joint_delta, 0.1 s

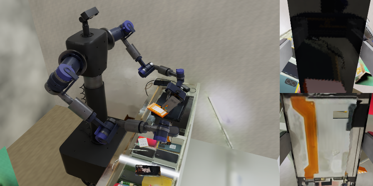R joints 139 -84 -64 -60 22 113 82, 584 -218 106, -6 56 -83, -99 -17 -4, 71. L joints 48 85 -70 -59 -105 60 50, 566 -14 225, 0 -100 0, -85 0 53, 70. Camera 775 -1243 1141, -28 78 -56, 94 34 0

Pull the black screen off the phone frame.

R521517396507407493499487 L500492510506484498350489
